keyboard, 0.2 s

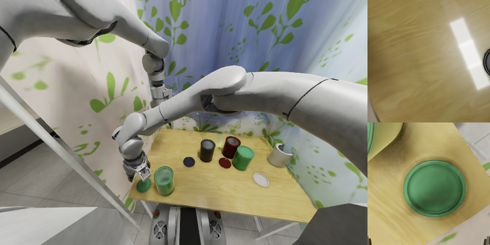R -244 570 316, -19 96 21, -70 2 -72, 94. L -128 392 530, 0 100 0, 87 0 -49, 119. Base. Camera 696, 0 58 81, 100 0 0

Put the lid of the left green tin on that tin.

R> f49 z2
